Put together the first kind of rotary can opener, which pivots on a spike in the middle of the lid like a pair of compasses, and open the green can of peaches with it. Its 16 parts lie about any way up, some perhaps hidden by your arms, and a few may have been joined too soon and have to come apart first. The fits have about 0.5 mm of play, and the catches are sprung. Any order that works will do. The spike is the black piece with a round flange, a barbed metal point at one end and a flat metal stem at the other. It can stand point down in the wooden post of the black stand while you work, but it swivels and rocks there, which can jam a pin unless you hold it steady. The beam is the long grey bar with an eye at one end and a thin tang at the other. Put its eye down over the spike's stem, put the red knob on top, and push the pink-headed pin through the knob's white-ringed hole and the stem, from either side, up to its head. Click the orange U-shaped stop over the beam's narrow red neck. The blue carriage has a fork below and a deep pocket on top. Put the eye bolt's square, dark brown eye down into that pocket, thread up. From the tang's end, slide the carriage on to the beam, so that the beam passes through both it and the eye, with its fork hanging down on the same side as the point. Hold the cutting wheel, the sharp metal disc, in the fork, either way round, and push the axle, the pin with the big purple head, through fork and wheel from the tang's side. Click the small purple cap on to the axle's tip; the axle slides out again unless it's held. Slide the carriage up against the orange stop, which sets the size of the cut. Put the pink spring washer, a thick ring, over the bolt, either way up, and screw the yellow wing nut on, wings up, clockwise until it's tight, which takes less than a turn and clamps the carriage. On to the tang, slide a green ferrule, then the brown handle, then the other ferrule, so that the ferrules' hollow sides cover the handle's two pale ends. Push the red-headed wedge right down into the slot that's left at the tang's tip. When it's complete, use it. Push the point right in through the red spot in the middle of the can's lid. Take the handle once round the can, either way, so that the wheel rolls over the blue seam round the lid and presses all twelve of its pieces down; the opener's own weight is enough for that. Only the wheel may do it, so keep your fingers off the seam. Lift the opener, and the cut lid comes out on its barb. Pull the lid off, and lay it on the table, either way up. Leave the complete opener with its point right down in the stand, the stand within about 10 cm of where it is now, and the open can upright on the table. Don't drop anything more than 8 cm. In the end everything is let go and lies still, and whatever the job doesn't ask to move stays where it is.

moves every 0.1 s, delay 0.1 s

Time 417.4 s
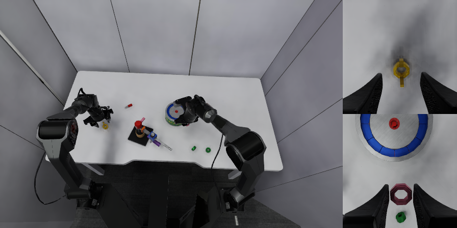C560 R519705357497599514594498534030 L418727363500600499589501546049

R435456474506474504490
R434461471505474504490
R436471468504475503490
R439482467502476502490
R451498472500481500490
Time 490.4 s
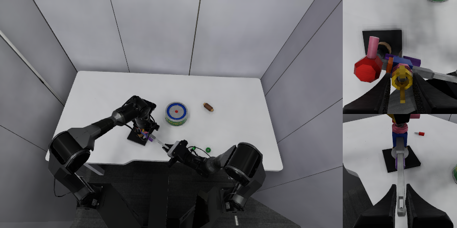C560 R495709325431548555564505576009 L478701341497600506592505461027

L500504499
L500504500
L500504500
L499504500
L500504500
L500504499
L500503499
L500504500
L500504499
L500504500
L500504500
L500504499
L500504500
L500504500
L500504499
L500504499
L500504500
L500504500
L500504499
L500504500
L500504500
L500504500
L500504500
L500504499
L499503499
L499503499
L500503499
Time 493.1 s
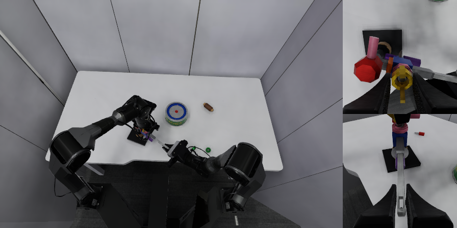C560 R495709325431548555564505576009 L478701341497600506592505461027

L499503499
R501500500 L499503499
L499503498
L499503498
L499503498
L499503498
L499503498
L499502498
L499502498
L499502498
L499502498
L499502498
L499502498
L499502498
L499502498
L499502499
L499502499
L499502498
L499502498
L499502499
L499502499
L499502498
L499502498
L499502499
L499502498
L499502498
L499502499
L499502499
L499502498
L499502498
L499502499
L499502499
L499502499
L499502499
L499502498499495500490
L499502498499489500490
L499501499499485500490
L500501499499483500490
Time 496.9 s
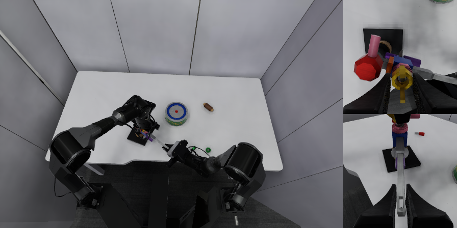C560 R495709325431548555564504576009 L478701341497600505594505467027

L500501499499482500490
L501498500500481500490
L501497500500481500490
L501497500500481500490
L501497500501482500490
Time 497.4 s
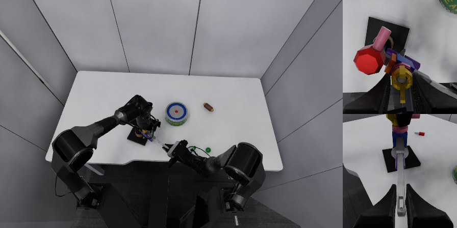C560 R495709325431548555564504576009 L478702342495600502600505492027

L501497500501483500490
L501497500501489500490
L500497500500495500490
L500497500
L500497500
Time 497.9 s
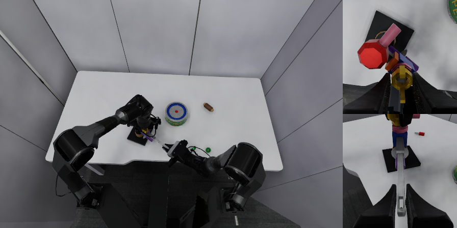C560 R495709325431548555564504576009 L478702342494600502599505509027

L500497500
L500497500
L501497500
L501497500
L501497501
L501497501
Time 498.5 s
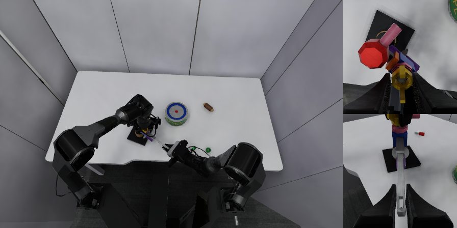C560 R495709325431548555564504576009 L478702342494600501599506509027

L501498501
L501498500
L501497500
L501498501
L501498501
L501497500
L501497501
L501498501
L501498501
L501497500
L501497500
L501498501
L501498501
L501498501
L501498500
L501497500
L501498501
L501498501
L501498501
L501497500
L501498500501507499506
L501499501501514499500
L501499501501521499500
L500500501502524499500
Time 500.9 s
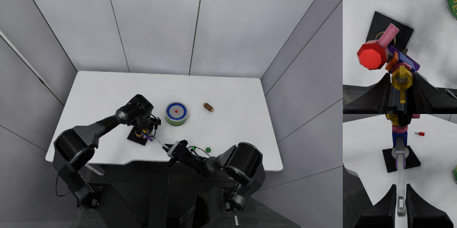C560 R495709325431548555564504576009 L478702342494600501600506504027

L500499501502526499500
L500500501502526499500
L500500501501526500500
L500500501501526500500
L499500501501526500500
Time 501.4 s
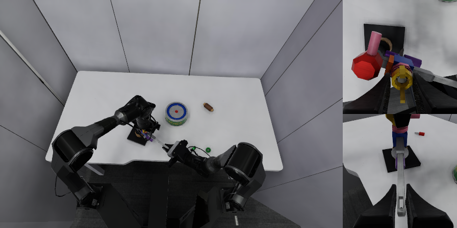C560 R495709325431548555564504576009 L478702341494600503594507467027

L499500500500526501500
L499500500500526501500
L499500500500526501500
L500500501500526500500
L499500501500526500500
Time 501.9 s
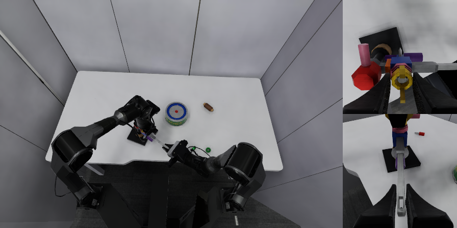C560 R495709325431548555564504576009 L477702340493600504577508436027

L499500501500525500500
L500500500500525500500
L500500500500525500500
L500500500500525500500
L500500500500525500500
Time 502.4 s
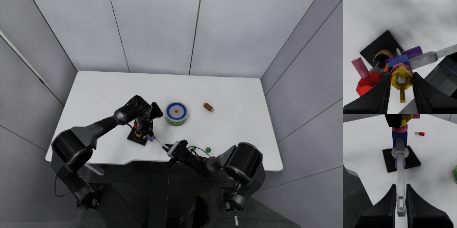C560 R495709325431548555564504576009 L476702339493600505553508415027

L500500499499525500500
L500500499499526500500
L500500500499526500500
L500500500500525500500
L501500501500525500500
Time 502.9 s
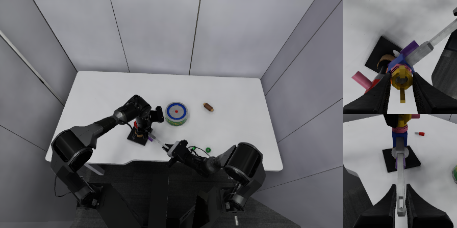C560 R495709325431548555564504576009 L474703339493600505520507402027

L501500501500525500500
L501500501500526500500
L501500501500525500500
L501500501500525500500
L501500501500525500500
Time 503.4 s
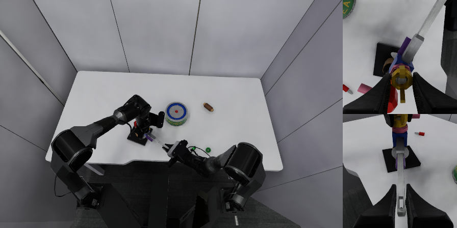C560 R495709325431548555564504576009 L473703339494600507482505402027

L501500501500525501500
L501500501499525501500
L501500501499526501500
L500500501499526501500
L500500501499526501500
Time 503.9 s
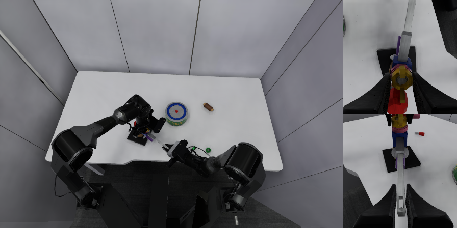C560 R495709325431548555564504577009 L472703339494600508449504414027

L501500501499525501500
L501500501499525501500
L500500501499525501500
L500500501499525501500
L500500500499526501500
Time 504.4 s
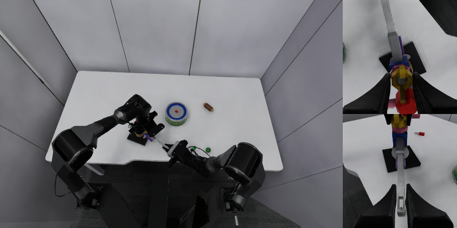C560 R495709325431548555564504577009 L471703340495600508423501437027

L500500500499526501500
L500501500499524501500
L500501501499523501500
L500500501499515501500
L500500500499508500500
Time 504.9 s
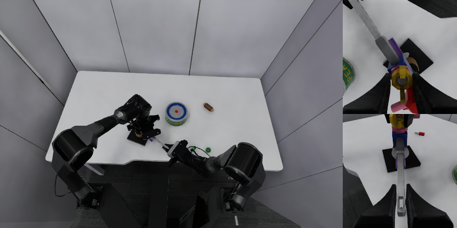C560 R495709325431548555564504577009 L470703341496600508406499465027

hold
hold
hold
L500499501
L501499500500501500514
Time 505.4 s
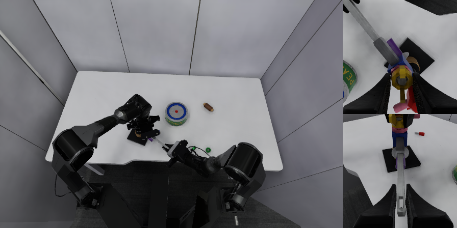C560 R495709325431548555564504577009 L470703342496600508405499469027

L501499500500500500509
hold
L501498501
L501497502
L502497502
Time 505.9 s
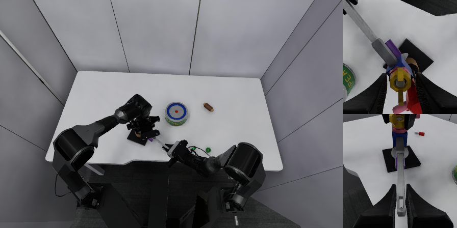C560 R495709325431548555564504577009 L470703341495600507405497470036

L502497502
L501497502
L502497502
L502497502
L502497502
L502497502
L502497502
L502497502
L501497502
L501497502
L501498501
L501498501
L501498501
L501498501
L501498501
L501498501
L501498501
L501498501
L501498501
L501498501
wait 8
L500490500502500499500
L501481499504500498500
L501477499505498498500
L500479498504495499500
L498488497501483499500
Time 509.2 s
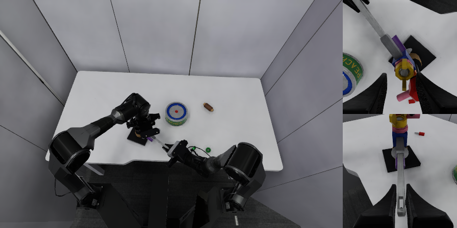C560 R495709325431548555564504577009 L472697342500599512405504468036

L497495498500473498500
L497499498499458496500
L497500498499448495500
L497501498499439494500
L497502498499435494500
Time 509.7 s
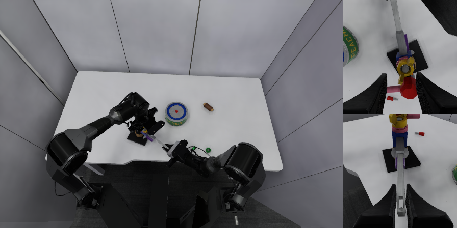C560 R495709325431548555564504577009 L472695341499599513426508434036

L496502499499434493500
L496503498499434493500
L496503498499433493500
L497503498499433493500
L497503499500433493500
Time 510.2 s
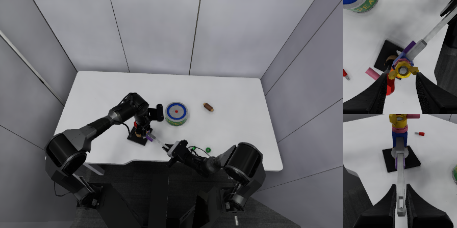C560 R495709325431548555564504577009 L475694339498599511509511401036

L498503499500434493500
L498503499500434493500
L498503499500434493500
L498503499500436493500
L498503499500439494500
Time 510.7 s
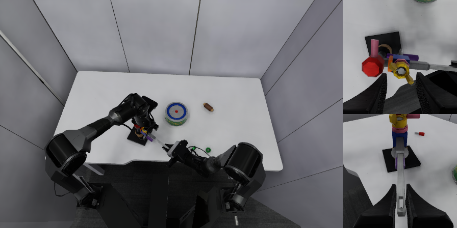C560 R495709325431548555564504577009 L478694341498600509586506450036

L498503499500448495500
L497503499500456496500
L497505499499468498500
L497507499499476500500
L497513499497487503500
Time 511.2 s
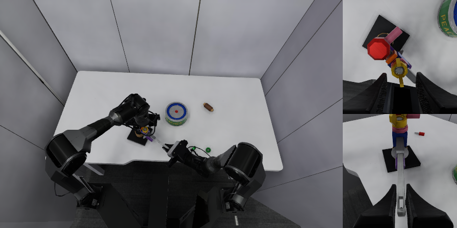C560 R495709325431548555564504577009 L479694343500600509598498522036

L497520499495493505500
L497525499494498507500
L498527499494499507500
L498519500496500505500
L498512500497500503500
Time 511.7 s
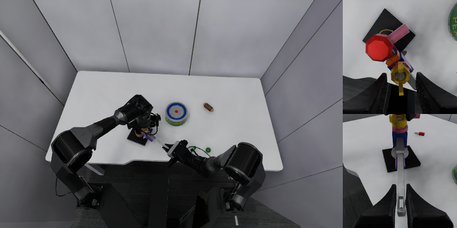C560 R495709325431548555564504577009 L478700343496600504595503530036

L498507500
L498506500
L498506501
L498506501
L498505500
L498504501
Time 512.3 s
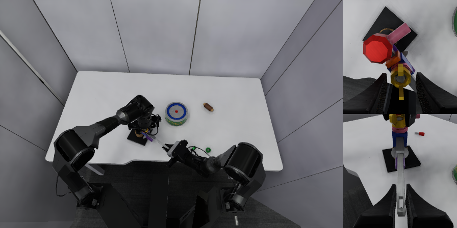C560 R495709325431548555564504577009 L478702343495600503595504530036

L498503501
L498503501
L498503501
L498503500
L498503500
L498503500
L498503500
L498503500
L498503500
L498503500
L498502500
L499502500
hold
L499501500500500501495
L499500500500500501495
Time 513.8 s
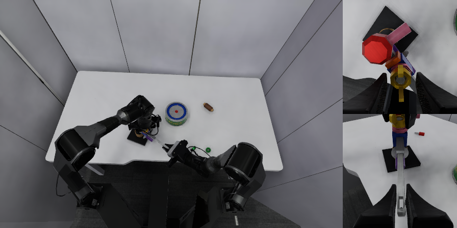C560 R495709325431548555564504577009 L478703343494600502595505530035

L499500500500500501492
L498500500500500501492
L498500500500500501492
L499500501501500500492
L499500501501500500495
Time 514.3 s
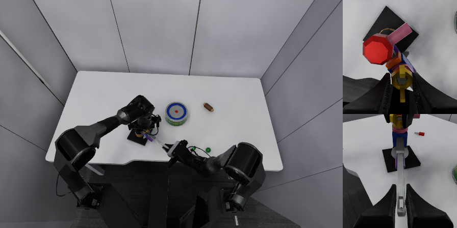C560 R495709325431548555564504577009 L478703343494600502595505530027

L499500500500500500495
L498500500500500501506
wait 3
L499500500500507500500
L499500500500514500500
L499500501500521500500
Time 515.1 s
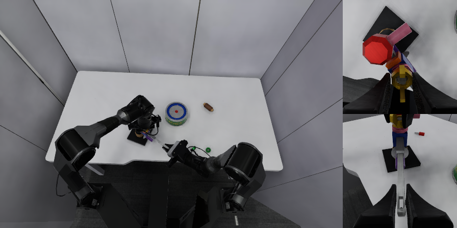C560 R495709325431548555564504577009 L478703343494600502596506528027

L499500500499524500500
L499501499499525500500
L500501498499525500500
L500501498499525500500
L500501499499525500500
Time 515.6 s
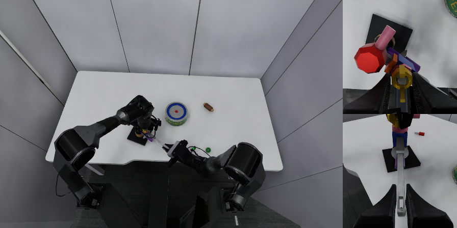C560 R495709325431548555564504576009 L478703342493600502600507495027

L500501499499525500500
L500501499499525500500
L500501498499525500500
L500501498499525500500
L500501499499525500500
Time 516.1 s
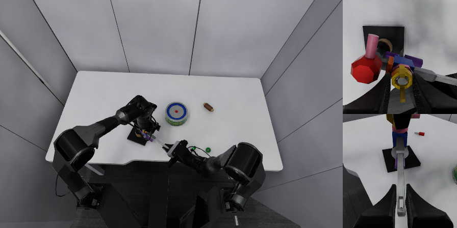C560 R495709325431548555564504576009 L477703341493600503592508462027

L500501499499525500500
L500501499499525500500
L500501499499525500500
L501501499499526500500
L501501499499526500500
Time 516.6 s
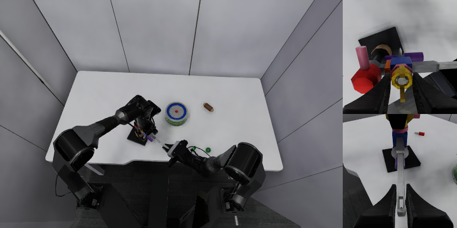C560 R495709325431548555564504576009 L477703340492600503573508432027

L501501498499525500500
L501501498499525500500
L501501498499525500500
L501501498499525500500
L501501498499525500500
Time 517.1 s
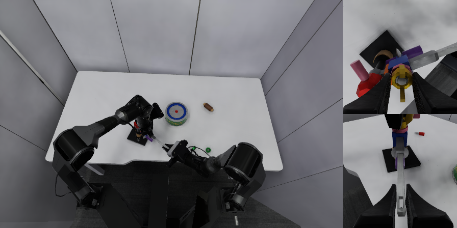C560 R495709325431548555564504576009 L475703339492600504546507412027

L501501498499526500500
L500500500500500500500
L500500500500500500500
hold
hold
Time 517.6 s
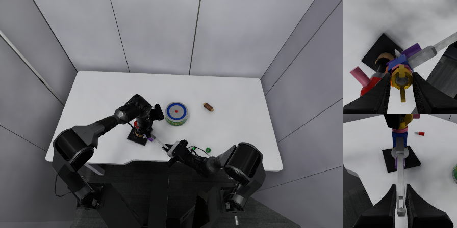C560 R495709325431548555564505576009 L475703339493600504534506406027

hold
L500500499
L501499499
L500499499500500500514
L500499499500500500509
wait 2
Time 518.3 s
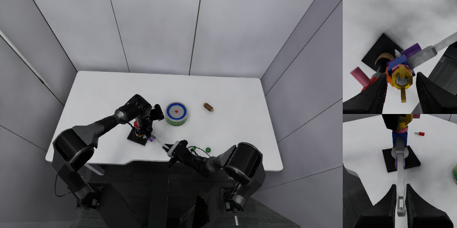C560 R495709325431548555564504576009 L475703339493600504534506406037

hold
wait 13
R500500500500500500523 L500490500503500498500
R500500500500500500523 L501480500506500495500
R500499500500500500517 L499475500507500494500
R500500500 L498476500507499493500
